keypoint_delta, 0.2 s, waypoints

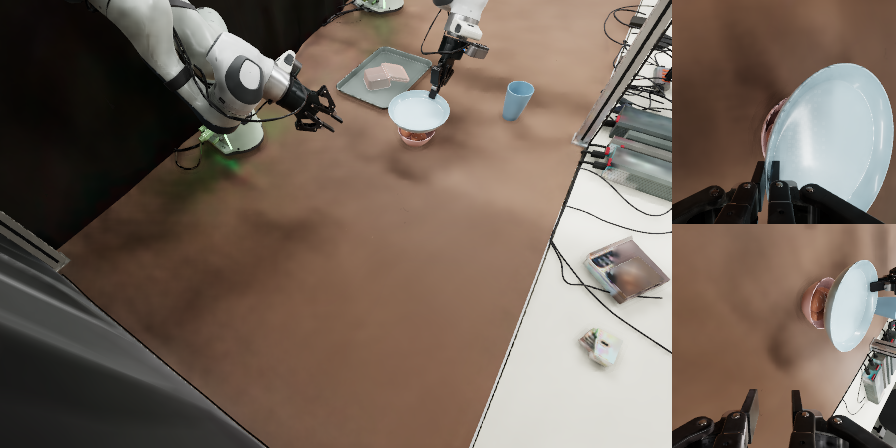R -57 660 792, 70 71 4, 68 -68 28, 30. L 256 740 997, -33 86 -39, -55 -51 -66, 8. Camera 863, -6 82 57, 100 8 0

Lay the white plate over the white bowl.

R500500500503497501497503499 L501522501502502503494495491
